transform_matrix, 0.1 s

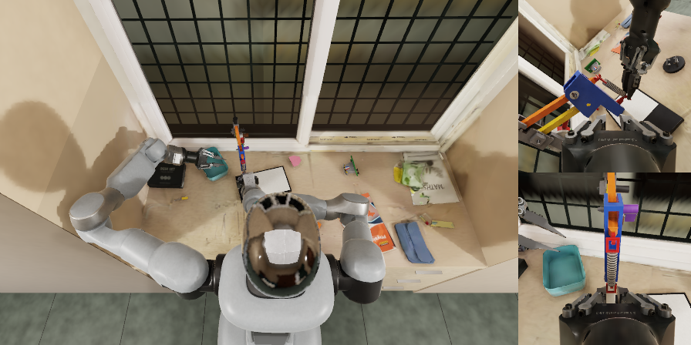R 502 114 181, 77 18 -62, 22 -98 -1, 16. L 528 203 240, 15 -85 -50, -76 23 -61, 22. Camera -151 26 1309, 50 2 -86, 0 -100 -2
right matrix: 0.604 0.218 0.767 0.502 0.125 -0.976 0.179 0.114 0.787 -0.012 -0.616 0.181; gripper: 0.016
left matrix: -0.636 -0.757 0.150 0.528 -0.472 0.228 -0.852 0.203 0.611 -0.613 -0.502 0.240; gripper: 0.022

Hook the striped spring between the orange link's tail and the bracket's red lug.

right matrix: 0.574 0.218 0.790 0.506 0.119 -0.976 0.183 0.115 0.810 -0.010 -0.586 0.182; gripper: 0.000
left matrix: -0.637 -0.756 0.150 0.528 -0.472 0.229 -0.851 0.203 0.609 -0.613 -0.503 0.240
